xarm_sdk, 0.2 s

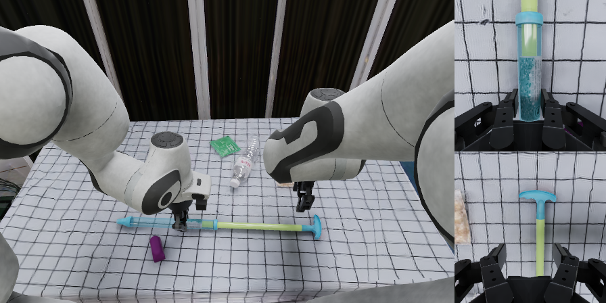R 371 -226 131, 0 0 -100, -100 5 0, 60. L 363 97 26, 0 1 -100, -100 5 0, 28. Camera -89 -33 759, 71 0 -70, -1 -100 -1
right.set_servo_cartesian([370.7, -226.5, 131.0, -180.0, 0.1, -92.8])
right.set_gripper_position(597)
left.set_servo_cartesian([363.2, 96.6, 25.9, 179.9, 0.3, -92.8])
left.set_gripper_position(281)

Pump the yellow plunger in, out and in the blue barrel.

right.set_servo_cartesian([370.7, -226.5, 131.0, -179.9, 0.1, -92.7])
right.set_gripper_position(598)
left.set_servo_cartesian([363.1, 96.6, 36.7, 179.9, 0.3, -92.8])
left.set_gripper_position(2)
